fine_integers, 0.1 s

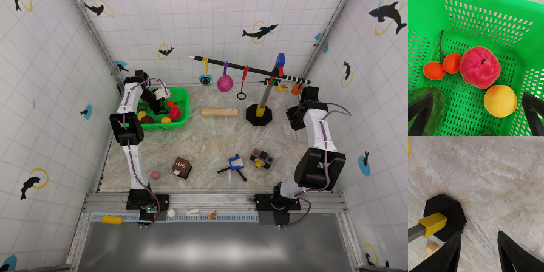R 347 -392 167, 41 -11 -91, -89 -29 -36, 37. L 491 254 120, 18 -47 -87, -94 -34 -1, 91. Camera -177 1 945, 50 4 -87, 1 -100 -4
34660,-39242,16741,-23244,17651,-5959,3658,49083,25441,11971,22731,-16066,6222,9113

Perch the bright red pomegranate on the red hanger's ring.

34655,-39256,16747,-23258,17645,-5970,3592,49102,25301,11996,22908,-15977,6174,9156
